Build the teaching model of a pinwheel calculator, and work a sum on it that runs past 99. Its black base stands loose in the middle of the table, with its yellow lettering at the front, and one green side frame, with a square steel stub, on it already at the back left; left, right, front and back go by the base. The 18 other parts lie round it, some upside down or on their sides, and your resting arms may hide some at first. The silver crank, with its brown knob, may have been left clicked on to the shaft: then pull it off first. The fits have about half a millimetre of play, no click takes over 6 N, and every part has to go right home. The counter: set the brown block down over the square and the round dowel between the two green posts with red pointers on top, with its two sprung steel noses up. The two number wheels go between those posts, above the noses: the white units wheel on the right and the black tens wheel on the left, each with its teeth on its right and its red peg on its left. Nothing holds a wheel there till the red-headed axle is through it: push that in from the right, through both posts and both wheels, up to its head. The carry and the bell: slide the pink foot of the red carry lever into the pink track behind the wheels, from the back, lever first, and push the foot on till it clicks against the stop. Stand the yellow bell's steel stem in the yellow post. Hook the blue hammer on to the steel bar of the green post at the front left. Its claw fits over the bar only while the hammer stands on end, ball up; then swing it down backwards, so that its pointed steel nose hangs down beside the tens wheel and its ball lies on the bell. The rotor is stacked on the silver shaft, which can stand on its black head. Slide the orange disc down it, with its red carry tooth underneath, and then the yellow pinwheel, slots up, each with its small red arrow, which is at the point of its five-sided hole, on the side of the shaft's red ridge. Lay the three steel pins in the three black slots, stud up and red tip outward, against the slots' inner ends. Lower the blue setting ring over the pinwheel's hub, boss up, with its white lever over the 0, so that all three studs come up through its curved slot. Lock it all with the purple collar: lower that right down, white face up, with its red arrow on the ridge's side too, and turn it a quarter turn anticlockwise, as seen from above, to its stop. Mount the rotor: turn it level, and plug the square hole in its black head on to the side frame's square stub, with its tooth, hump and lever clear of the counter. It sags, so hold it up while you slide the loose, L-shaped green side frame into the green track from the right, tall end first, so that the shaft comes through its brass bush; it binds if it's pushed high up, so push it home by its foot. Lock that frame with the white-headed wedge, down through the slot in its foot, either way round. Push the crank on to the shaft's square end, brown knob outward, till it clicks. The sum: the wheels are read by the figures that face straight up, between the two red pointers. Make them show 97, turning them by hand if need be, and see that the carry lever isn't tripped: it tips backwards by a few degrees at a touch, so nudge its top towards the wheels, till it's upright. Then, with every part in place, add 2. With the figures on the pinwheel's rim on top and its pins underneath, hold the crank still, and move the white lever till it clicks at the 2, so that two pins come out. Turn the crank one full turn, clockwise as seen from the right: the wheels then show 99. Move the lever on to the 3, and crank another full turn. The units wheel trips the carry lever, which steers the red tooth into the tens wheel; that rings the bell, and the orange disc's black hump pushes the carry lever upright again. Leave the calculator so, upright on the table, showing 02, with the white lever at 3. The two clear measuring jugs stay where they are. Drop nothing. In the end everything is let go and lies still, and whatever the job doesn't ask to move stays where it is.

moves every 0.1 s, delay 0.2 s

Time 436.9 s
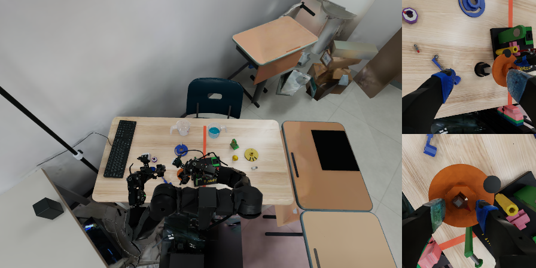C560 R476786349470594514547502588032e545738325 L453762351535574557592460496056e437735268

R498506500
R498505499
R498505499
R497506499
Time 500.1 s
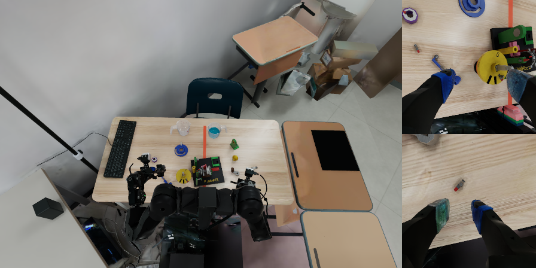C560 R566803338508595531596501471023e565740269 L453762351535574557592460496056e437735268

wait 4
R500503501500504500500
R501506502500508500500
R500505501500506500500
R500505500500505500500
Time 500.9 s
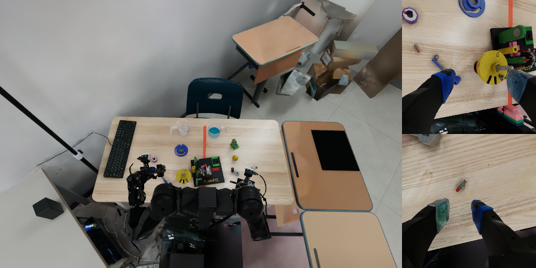C560 R565804339509595531595502468023e564741269 L453762351535574557592460496056e437735268

R501506501500507500500
R501507501500508500500
R501506502501508500500
R502506501500505500500e486505502
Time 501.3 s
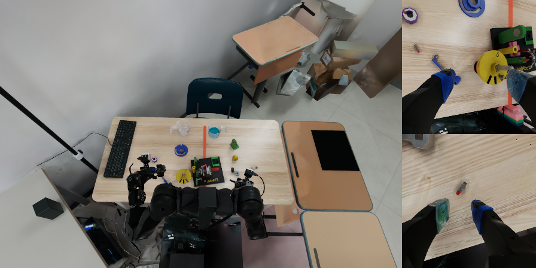C560 R565806339511595530592502460023e561743270 L453762351535574557592460496056e437735268

R503507502500503500500e487505503
R502507502
R502507501500502500500
R503507502
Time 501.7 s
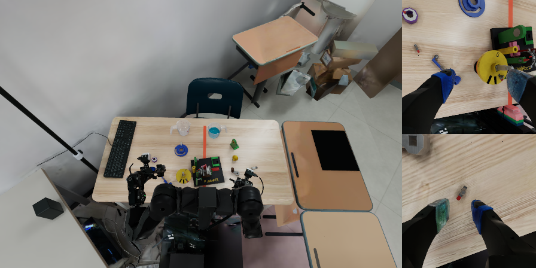C560 R565808340513594530589503454023e557744271 L453762351535574557592460496056e437735268

R503505501
R503505501
R502506502
R502507502
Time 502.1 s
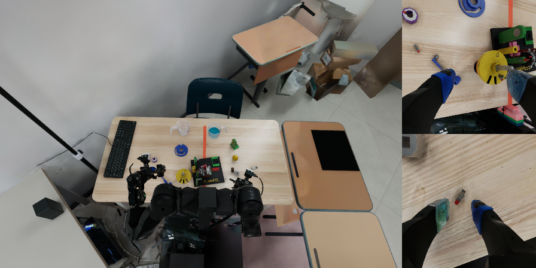C560 R566811341514594530588502453023e556745272 L453762351535574557592460496056e437735268

R501506502
R501503501
hold
hold
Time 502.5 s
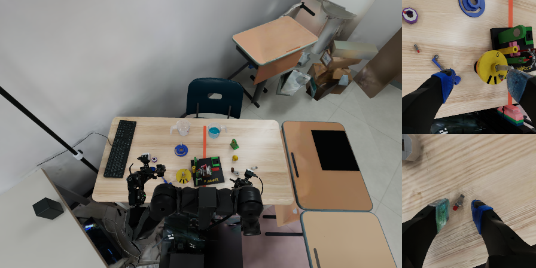C560 R567813341514594530588502453023e556746274 L453762351535574557592460496056e437735268

hold
R501500500500501500476
R501500500500501500476
R501500500500501500490
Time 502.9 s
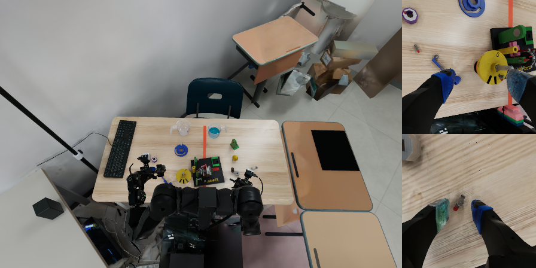C560 R567814341514594530588502453017e556746274 L453762351535574557592460496056e437735268

R500500500500501500495
R500500500500500500495
R500500500500500500495
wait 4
R498487501500498500494
R496474502500496500494
R488467508501489499494
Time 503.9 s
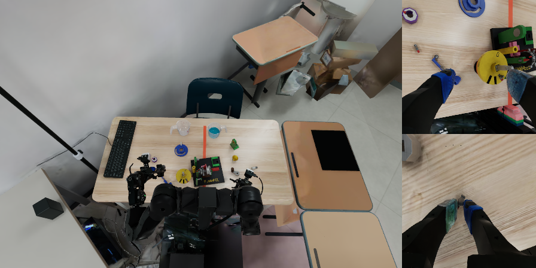C560 R566813341513595530588503453006e556746274 L453762351535574557592460496056e437735268

R479469510501483499494
R474472511501480500494
R476473512501480500494
R477473514501480499494
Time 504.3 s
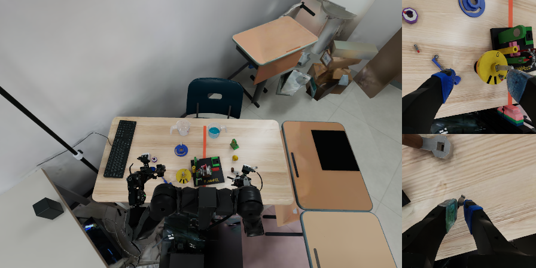C560 R560802344508595531594503467006e559744274 L453762351535574557592460496056e437735268

R476474513501480499494
R475474512501480499494
R476474511501480499494
R477474512501480499494
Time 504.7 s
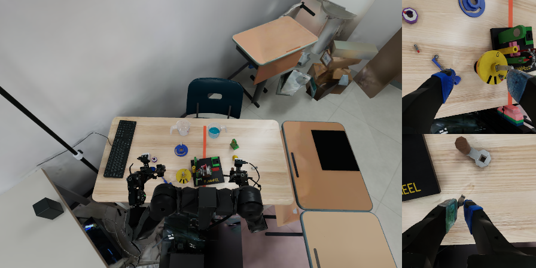C560 R550792349499595533600503494006e563745279 L453762351535574557592460496056e437735268

R477475512501480499494
R476475512501480500495
R476475511501480499495
R475476510501481499495e525485541
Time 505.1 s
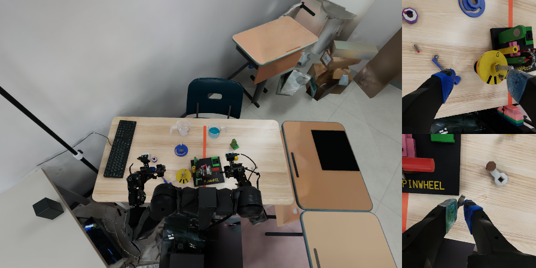C560 R540782354490594532598503521006e566745288 L453762351535574557592460496056e437735268

R473477509501480499494
R473486503501485498495
R467495495500490498495e500490529
R466500491499492499494e496493525
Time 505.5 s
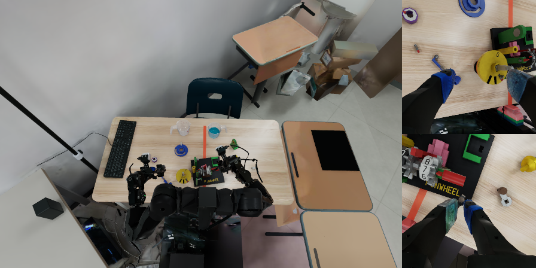C560 R528772359482594530589502547006e572740303 L453762351535574557592460496056e437735268

R468504490500495499494
R468509487
R466511484
R480507490
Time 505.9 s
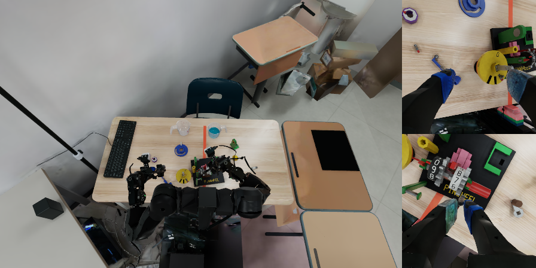C560 R515772355480594529584501554006e569739312 L453762351535574557592460496056e437735268

R481507491
R475509490
R466511484
R481507490
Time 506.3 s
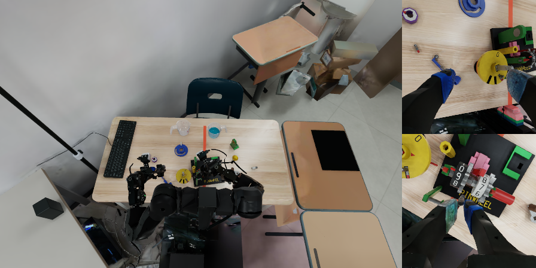C560 R506775353481594529585500553006e563741314 L453762351535574557592460496056e437735268

R481508489
R475510488
R466512482
R481508489e479509484
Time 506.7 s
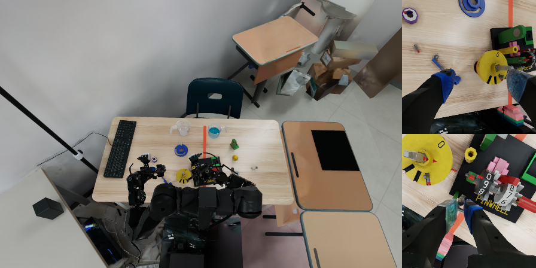C560 R496778349481594530584500553006e556743315 L453762351535574557592460496056e437735268

R482511491e478510479
R477514490
R475514488
R483510492
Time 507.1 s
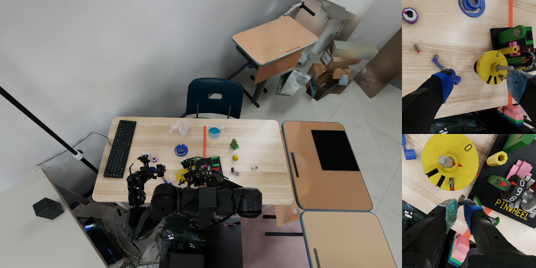C560 R485782344481594528584501554006e545746310 L453762351535574557592460496056e437735268

R490512496e488503486
R493513499e490503485
R496514499
R497511501
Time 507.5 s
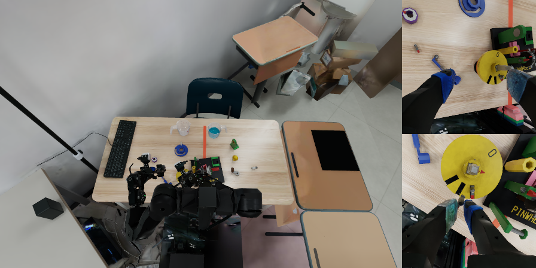C560 R478787342481594528584501554006e538747307 L453762351535574557592460496056e437735268

R498507500
R499506499
R499506500
R499507500
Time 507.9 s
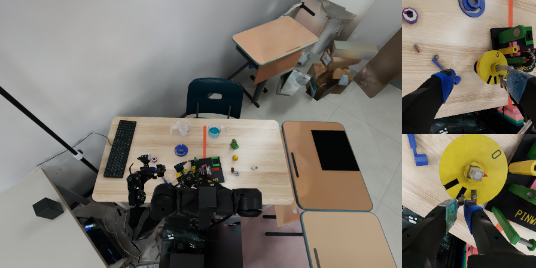C560 R477791343481594528584500554006e536747305 L453762351535574557592460496056e437735268

R499507500
R499506499
R499504499
R498501498
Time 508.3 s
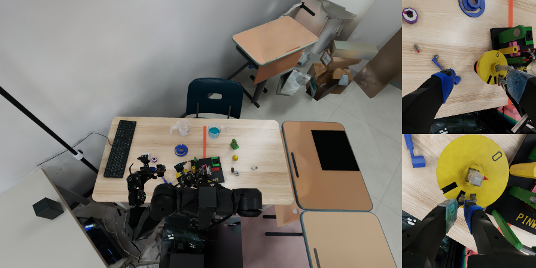C560 R477793343481594529584501554006e536747305 L453762351535574557592460496056e437735268

R499500498
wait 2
R499501499500499501494
R498502499
R499502500
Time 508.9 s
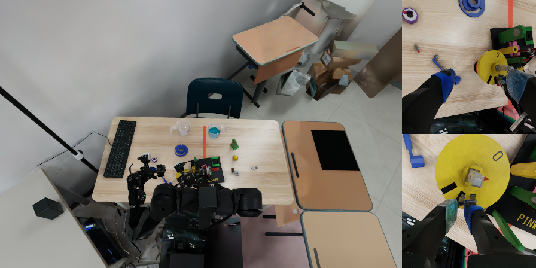C560 R477794343481594528584501554006e536747305 L453762351535574557592460496056e437735268

hold
R500502500
R500503500
R500504500
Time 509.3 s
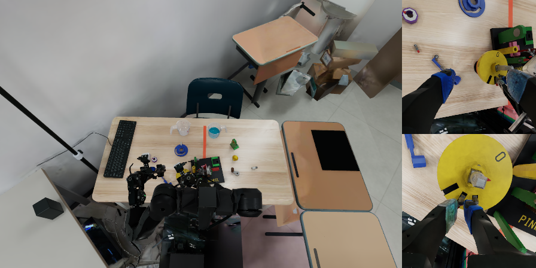C560 R476794343480594528584501555006e536747304 L453762351535574557592460496056e437735268

R500504500
R500504500
R500504499
R500504499
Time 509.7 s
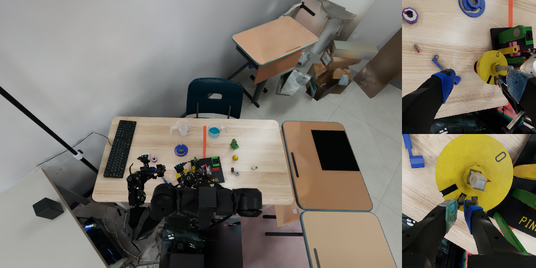C560 R476795343480594528584501555006e536747304 L453762351535574557592460496056e437735268

R500504500
R500502500
hold
hold
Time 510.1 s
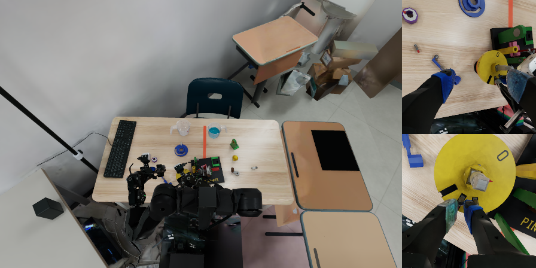C560 R477797343480594528584501555006e536747304 L453762351535574557592460496056e437735268

hold
R499500502
R499500504
R500500504
R501500503
R501501502
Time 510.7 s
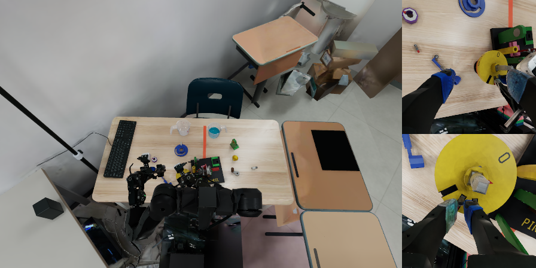C560 R476797343480594527584502555006e536747304 L453762351535574557592460496056e437735268

R501500502
R501500502
R501501502
R501500502
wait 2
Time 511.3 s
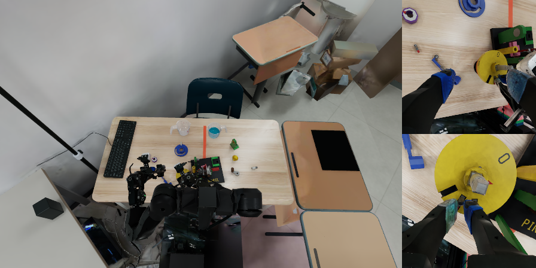C560 R476797344480594527584502555006e536747305 L453762351535574557592460496056e437735268

R500500501500499500514
hold
hold
R500500500500500500492
R500500499500500500491
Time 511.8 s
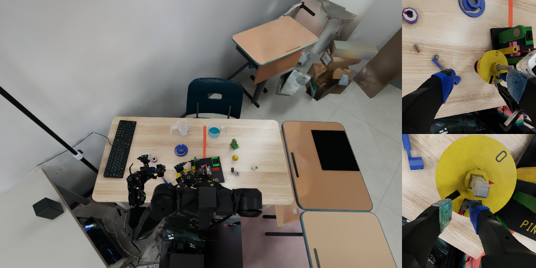C560 R476797344480594528584502555018e536747305 L453762351535574557592460496056e437735268

R500500499500500500495
hold
hold
hold
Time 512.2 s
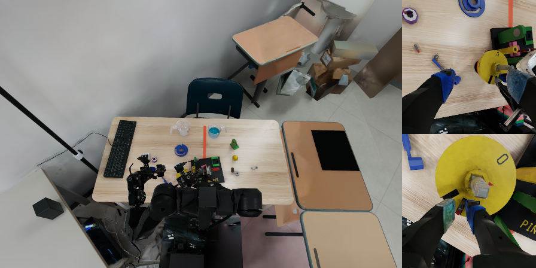C560 R476797344480594528584502555010e536747305 L453762351535574557592460496056e437735268

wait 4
R504488496
R508475492
R517472497500502502500
R525477503501503503500
R532480507501505503500
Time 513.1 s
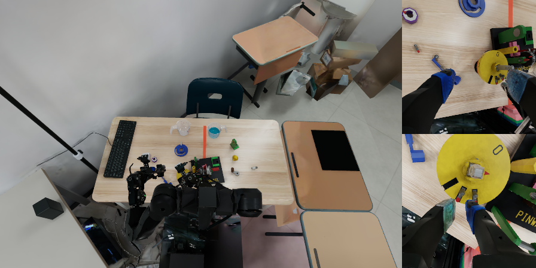C560 R479792342480594527583502555010e539747305 L453762351535574557592460496056e437735268

R519486505501503503500e513502492
R519489506501503503500e513502489
R527489504499503503500
R534486509500504502500
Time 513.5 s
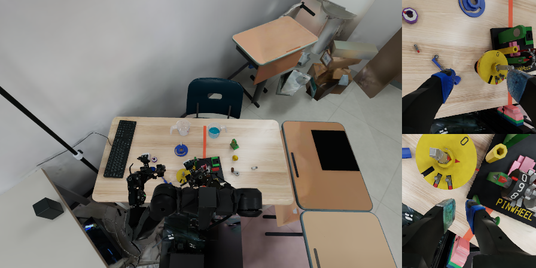C560 R489785344478593530586504552010e548748304 L453762351535574557592460496056e437735268

R522490506501503502500
R521491505501503502500
R528489504500503503500
R535486509501504503500
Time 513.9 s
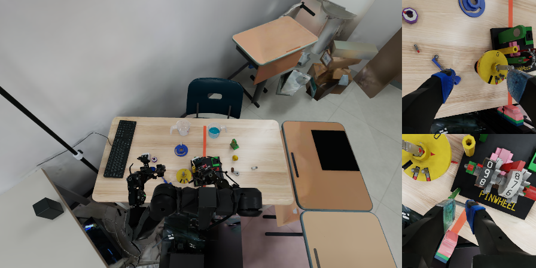C560 R499781346477592531588506548010e556747301 L453762351535574557592460496056e437735268

R522491506501503502500e514497492
R522492504502505503500e515496487
R528491501502507506500
R537490504502509506500
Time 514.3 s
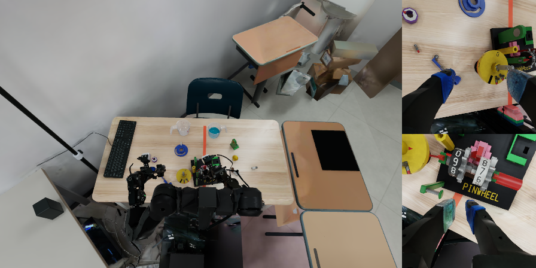C560 R511777348476592532590509543010e564745298 L453762351535574557592460496056e437735268

R523493503502505504500
R523493502502506504500
R529493499502508507500
R539492501503511506500
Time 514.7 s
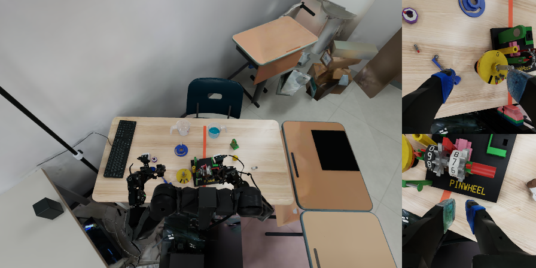C560 R522775348472589536593515535010e573741290 L453762351535574557592460496056e437735268

R523495500501506503500
R522494500502506504500
R529492500502508507500
R539493500502511506500
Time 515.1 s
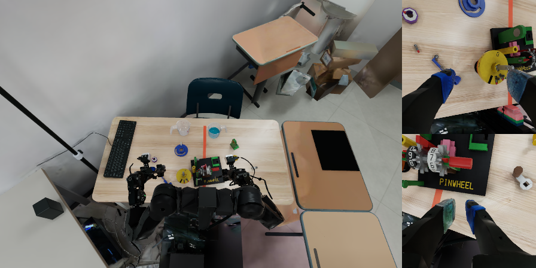C560 R533772348470586541594522524010e579736281 L453762351535574557592460496056e437735268

R524495501502507503500
R524496499501507503500
R530493500502509507500
R537494501502510506500
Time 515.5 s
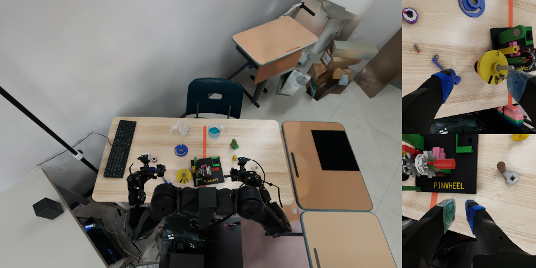C560 R543770347468583546595528515010e582730273 L453762351535574557592460496056e437735268

R525497501501507503500
R520497500501506503500
R517496499501506505500
R519497500501507503500
